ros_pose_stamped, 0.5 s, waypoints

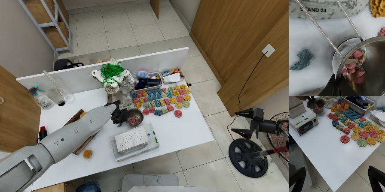R 394 -386 292, 39 73 -56, 88 -47 0, 89. L 489 176 74, 14 -27 -95, 27 -91 30, 6. Base. Head 0 60. Camera 160 59 952, 50 0 -87, 0 -100 0
right_pose: {position: {x: 0.3943, y: -0.3858, z: 0.2919}, orientation: {x: -0.758, y: -0.456, z: -0.400, w: 0.240}}
right_gripper: {position: 0.0892}
left_pose: {position: {x: 0.4890, y: 0.1761, z: 0.0741}, orientation: {x: 0.977, y: 0.146, z: 0.051, w: 0.147}}
left_gripper: {position: 0.0062}
base: {forward: 0.0000, left: 0.0000, turn_left: 0.000}
head: {pan: 0.000, tilt: 1.053}

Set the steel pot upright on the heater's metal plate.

right_pose: {position: {x: 0.3943, y: -0.3856, z: 0.2922}, orientation: {x: -0.758, y: -0.456, z: -0.400, w: 0.240}}
right_gripper: {position: 0.0890}
left_pose: {position: {x: 0.4380, y: 0.1680, z: 0.2343}, orientation: {x: 0.889, y: 0.406, z: 0.118, w: 0.177}}
left_gripper: {position: 0.0000}
